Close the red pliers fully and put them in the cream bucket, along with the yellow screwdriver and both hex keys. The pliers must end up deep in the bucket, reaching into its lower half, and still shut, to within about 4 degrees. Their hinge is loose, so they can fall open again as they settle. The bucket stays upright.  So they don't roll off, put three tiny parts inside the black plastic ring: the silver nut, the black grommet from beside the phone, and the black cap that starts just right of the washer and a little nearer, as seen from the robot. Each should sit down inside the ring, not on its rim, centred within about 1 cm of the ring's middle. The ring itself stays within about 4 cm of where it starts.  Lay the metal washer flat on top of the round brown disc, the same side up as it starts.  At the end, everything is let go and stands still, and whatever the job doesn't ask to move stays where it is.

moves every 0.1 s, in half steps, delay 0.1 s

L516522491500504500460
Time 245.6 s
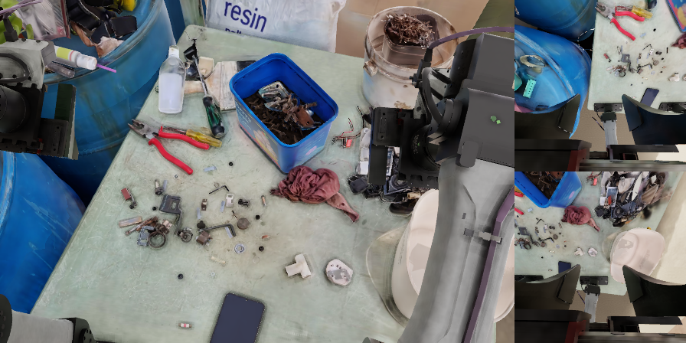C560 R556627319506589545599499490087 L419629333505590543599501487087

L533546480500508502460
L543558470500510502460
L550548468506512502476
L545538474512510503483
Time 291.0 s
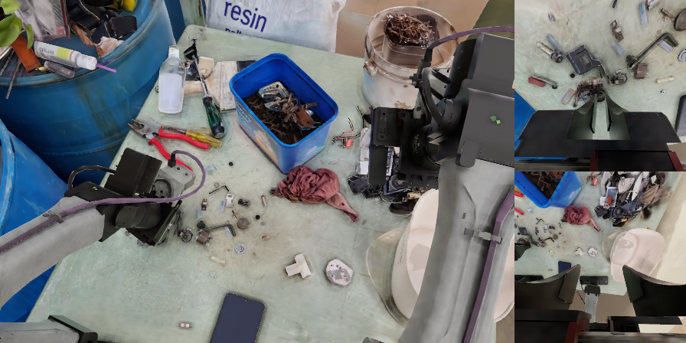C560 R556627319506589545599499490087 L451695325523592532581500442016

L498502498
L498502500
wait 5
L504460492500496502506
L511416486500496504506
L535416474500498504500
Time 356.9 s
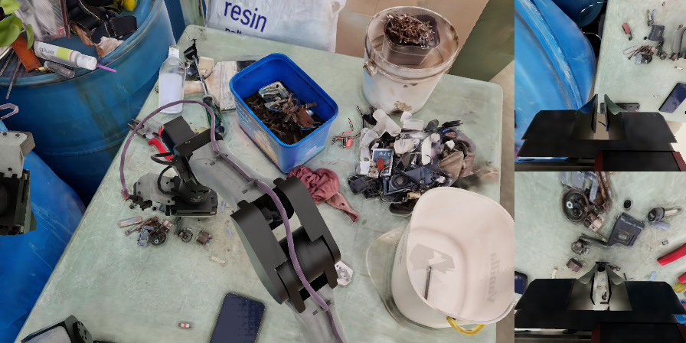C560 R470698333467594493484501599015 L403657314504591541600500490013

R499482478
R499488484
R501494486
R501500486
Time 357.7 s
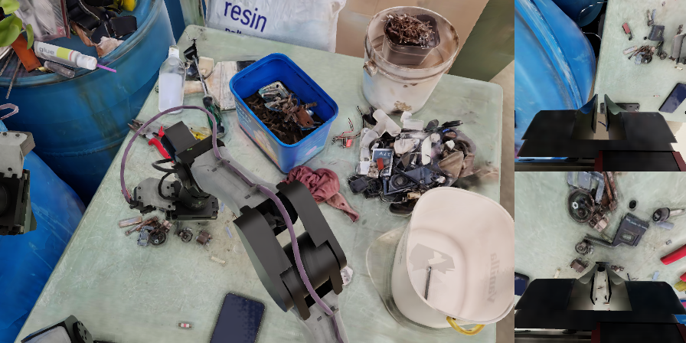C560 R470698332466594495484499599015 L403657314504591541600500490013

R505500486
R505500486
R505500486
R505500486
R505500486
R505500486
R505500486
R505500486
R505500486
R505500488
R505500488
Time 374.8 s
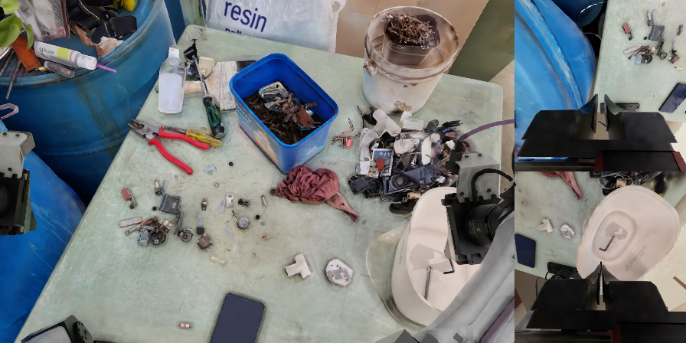C560 R579653300493593535599503510002 L403657314504591541600500490013

R558526503510550494498
R554552503508554492498
R535568514508552490498
R531560523511550484498
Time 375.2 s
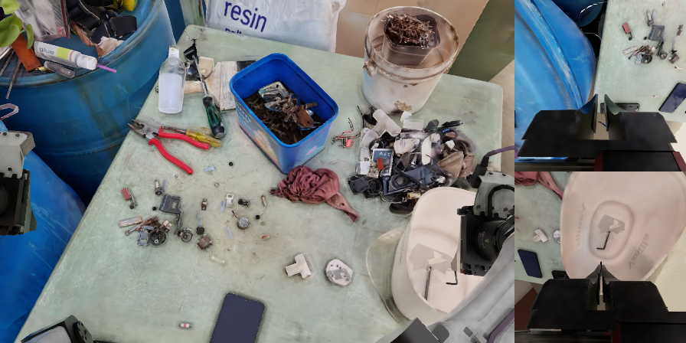C560 R583664296498595532599507485002 L403657314504591541600500490013

R531532529515542479498
R532526534517530477498
R532532536519518477498
R526544533517510481498
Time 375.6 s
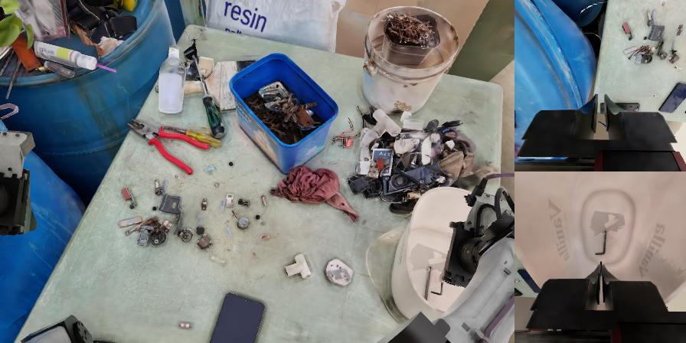C560 R584677296505595531595505468002 L403657314504591541600500490013

R526526533517506481498
R530516535517502481498
R532512538517500481498
R526518533513500485498
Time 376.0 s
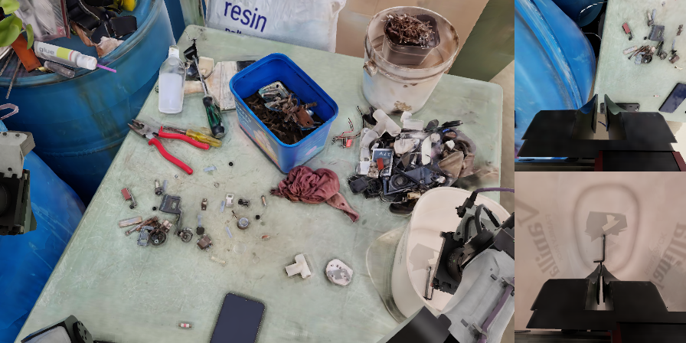C560 R584685296508594533594504466002 L403657314504591541600500490013

R523516531511500486498
R523512531511500486498
R523508529511500488498
R521504529511498488498
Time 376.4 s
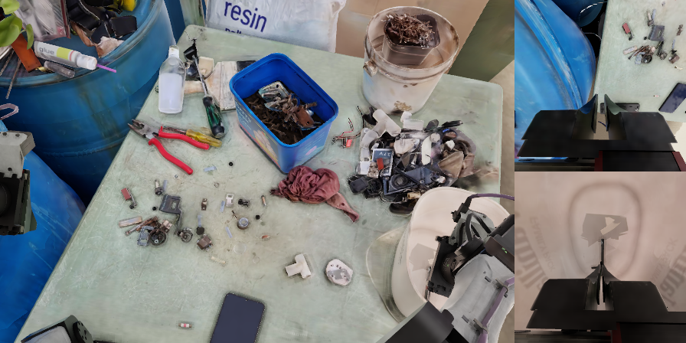C560 R585690296510594534594503466002 L403657314504591541600500490013

R521502529509498488498
R519502527508498490498
R517504527508498490498
R517498527508498490498
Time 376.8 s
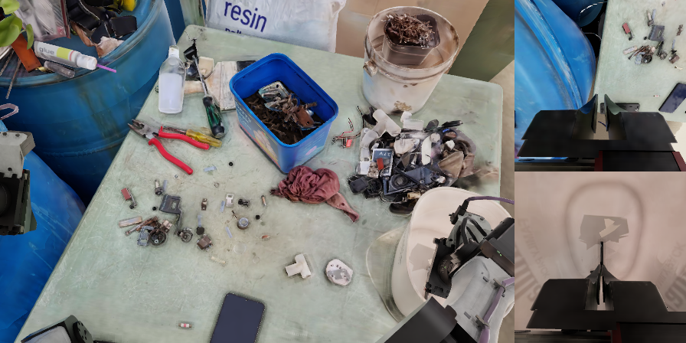C560 R585693296510593534594502466002 L403657314504591541600500490013

R517492527508496490498
R517486529510494492498
R515484527510494492498
R515484527510496492498
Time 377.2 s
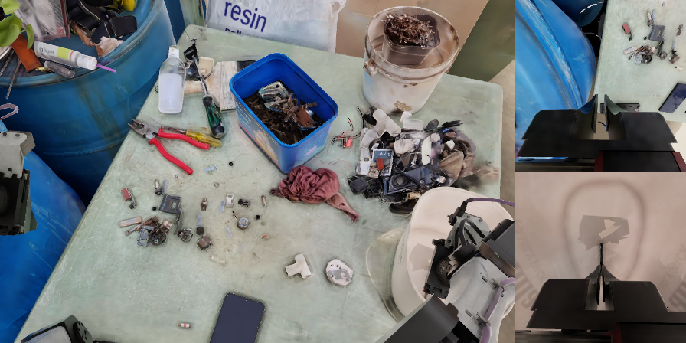C560 R585694297511593535594502466002 L403657314504591541600500490013

R515484527510496492498
R513484527510496492498
R513484527510494492498
R513484527510496492498
R513484527510496492498
R513484527508496492498
R513484525508496494498
R513484525508496494498
R513484525508496494498
R513484527508496492498
R513484527510496492498
R513484525508496492514
R511484525508496494512
R511484523508496494509
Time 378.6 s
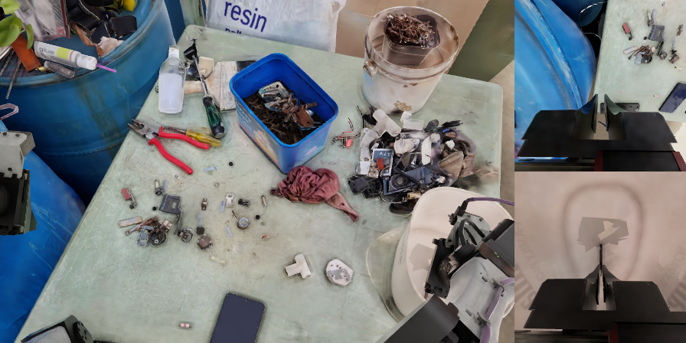C560 R586694297511593535594502466014 L403657314504591541600500490013

R511484523508496494500
R511484523508496494500
R511484523508496494500
R511484523508496494500
R509484522508496494500
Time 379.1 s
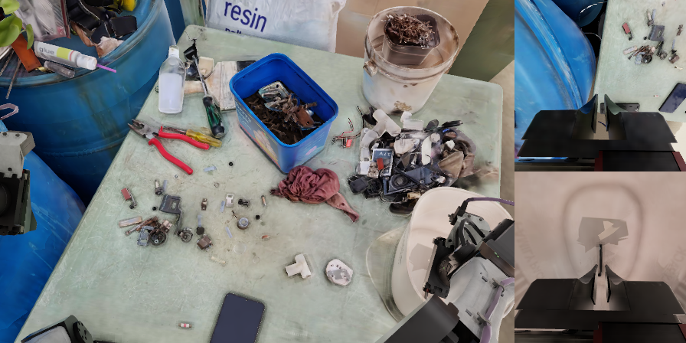C560 R586694297511593535594502466014 L403657314504591541600500490013

R509484520508496494500
R509486516506496496500
R507488512504498496500
R508488510
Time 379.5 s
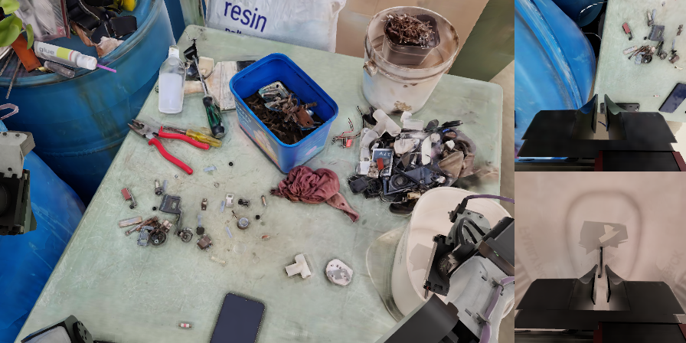C560 R586693299512592537594501467014 L403657314504591541600500490013

R506490508
R506490508
R506490508
R506490508
R506492508
R504494506
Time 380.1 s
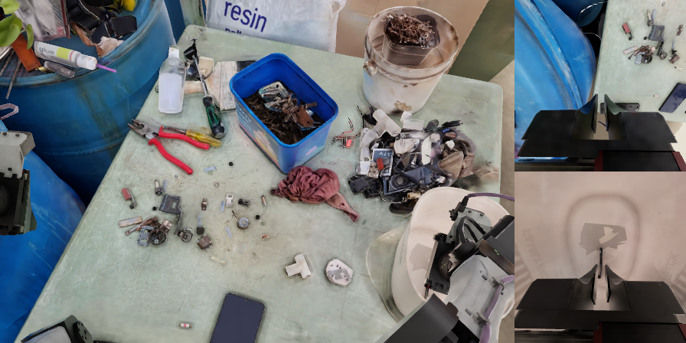C560 R587693299512592538594501467014 L403657314504591541600500490013

R504496504
R502496502
R502496502
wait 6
R500450500
R500402498
R494364494
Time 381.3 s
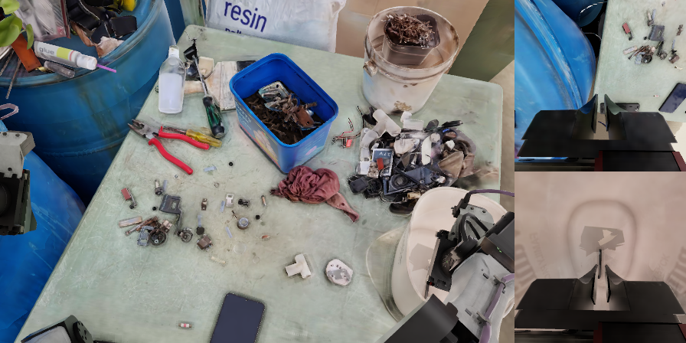C560 R589686302515591540595499467014 L403657314504591541600500490013

R481356483496500506500
R465372470491492514518
R456384466491484520518
R423400474493476520511
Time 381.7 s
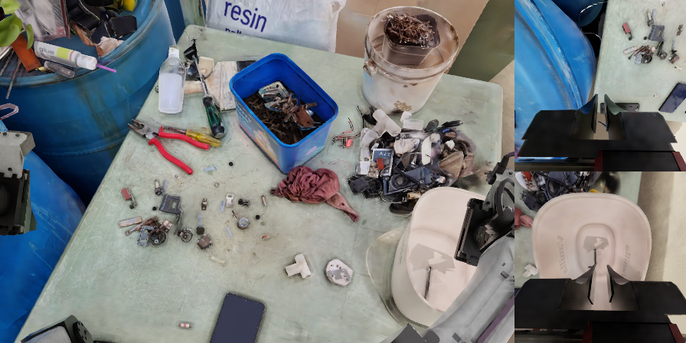C560 R592659305519587546595495470032 L403657314504591541600500490013

R394412487495474520500
R376458492493480518500
R372484498493484512500
R392504495494494508500
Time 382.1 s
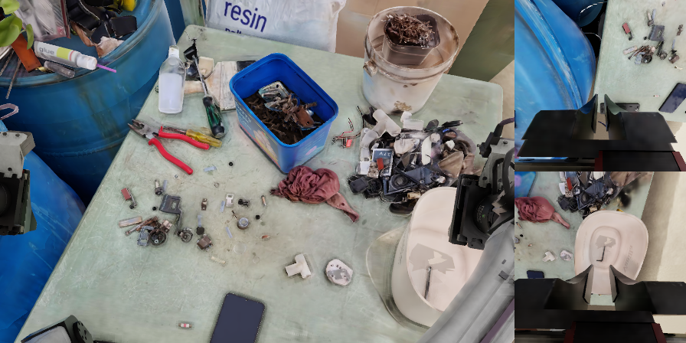C560 R578646308510585551599497486032 L403657314504591541600500490013

R406518494492500508500
R418528496490504508500
R420526502492504506500
R446522497492506504500
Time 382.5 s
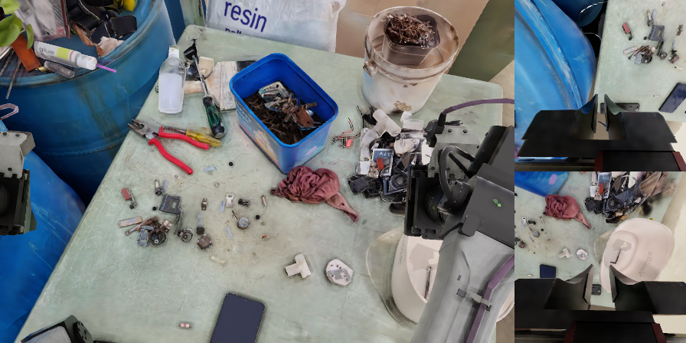C560 R561646311503586552600499495032 L403657314504591541600500490013

R452520506496508500500
R449520514500506500500
R433524523502502498500
R455518518502506498500
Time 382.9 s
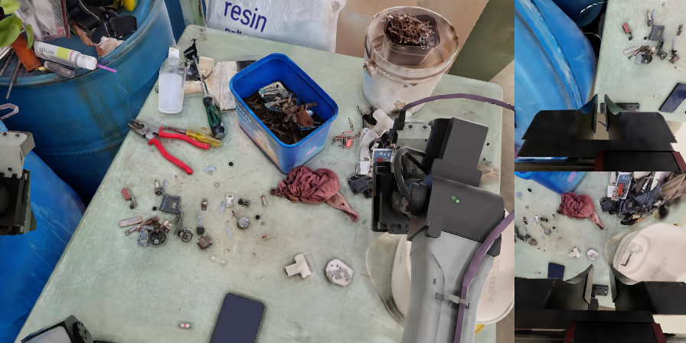C560 R548648314498586552600501502032 L403657314504591541600500490013

R461520522502508498500
R459522528504508496500
R444530535504504496500
R459528530502504498500
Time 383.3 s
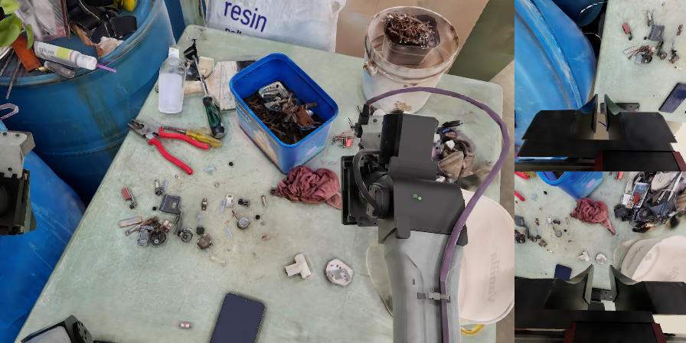C560 R538649318496584554600501506032 L403657314504591541600500490013

R464532536502508498500
R460538542500506498500
R444544547500502496500
R462540538
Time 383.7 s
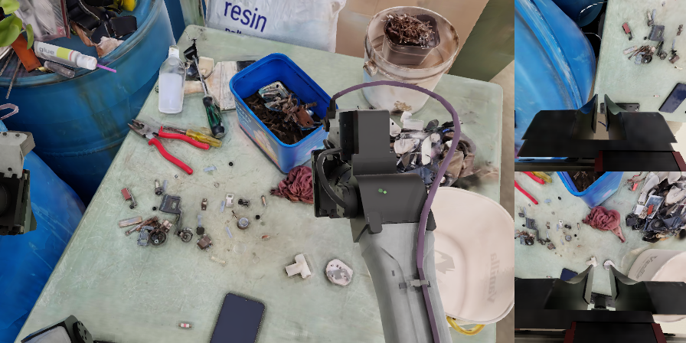C560 R528651323492583555599502511032 L403657314504591541600500490013

R464536542502506496500
R462536546504504496500
R445538553504500496500
R462534544
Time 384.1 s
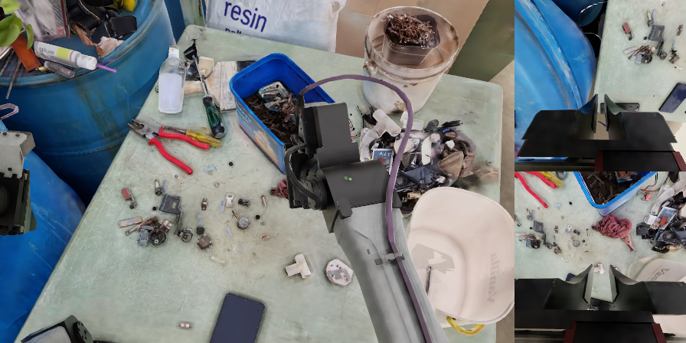C560 R519654329490582556599501516032 L403657314504591541600500490013

R462532546506504498500
R456526550508504498500
R441530557508500498500
R456526548506502498500
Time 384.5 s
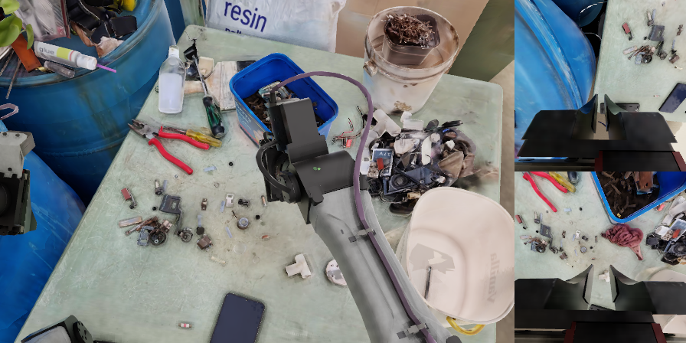C560 R509659333487582556598502521032 L403657314504591541600500490013

R457520554510502498500
R453514558512502499500
R439518565512498499500
R453518554510502498500
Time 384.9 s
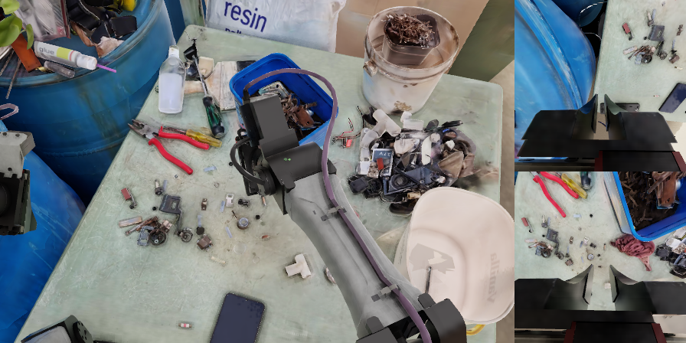C560 R500662339483581557596501526032 L403657314504591541600500490013

R456520552510502498500
R451518556510502500500
R437522563512498501500
R454522552510500500500
